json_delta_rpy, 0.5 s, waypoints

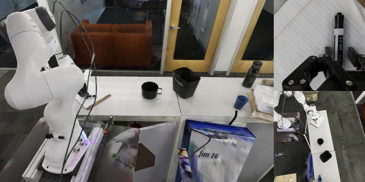R 501 145 19, 4 -27 -96, -99 -17 0, 40. Camera -440 -385 912, 76 12 -64, 15 -99 0

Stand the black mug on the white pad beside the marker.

{"arm": {"position": {"x": -0.1, "y": -4.7, "z": 24.6}, "rotation": {"roll": 0.1, "pitch": 0.0, "yaw": -0.1}}}
